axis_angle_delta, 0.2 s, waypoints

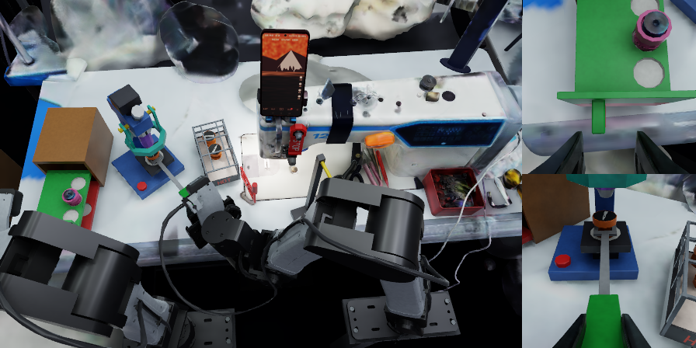R 247 177 80, 77 56 -30, 59 -81 2, 22. L 174 467 127, 58 -6 -81, -7 -100 2, 34. Camera -105 65 826, 47 -4 -88, -8 -100 0

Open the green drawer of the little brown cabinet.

right position: 0.2 0.2 1.2; rotation: 0.70 -0.71 0.03 1.0; gripper: 0.0
left position: -0.2 -1.6 2.9; rotation: 0.11 -0.99 0.05 6.5; gripper: 3.5
